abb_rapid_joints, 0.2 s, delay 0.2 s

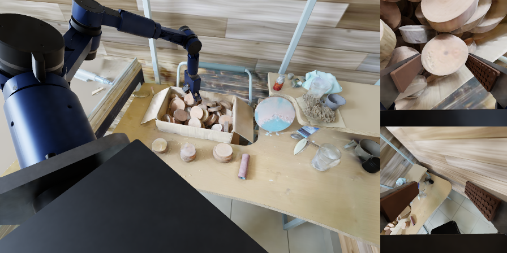R joints 85 -60 -144 85 122 47, 325 -510 480, 77 -1 -64, -35 -85 -40, 75. L joints 21 35 -62 86 -59 -4, 570 534 61, 13 14 -98, 28 95 17, 71. Torso joints 149. Base. Head 42 50. Camera 8 42 720, 48 43 -77, 67 -74 0
T_ROB_R: MoveAbsJ [84.8,-60.4,-144.3,85.0,122.4,46.9], vmax, fine, tool0;
T_ROB_R: g_MoveTo 75.4;
T_ROB_L: MoveAbsJ [20.5,35.2,-62.4,86.5,-59.3,-4.1], vmax, fine, tool0;
T_ROB_L: g_MoveTo 70.9;
Set_torso [149.0];
Set_base [0.0,0.0,0.0];
Set_head [42.0,49.9];

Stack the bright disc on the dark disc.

T_ROB_L: MoveAbsJ [15.8,31.0,-66.1,85.9,-63.7,-4.1], vmax, fine, tool0;
T_ROB_L: g_MoveTo 56.8;
Set_head [41.8,49.9];
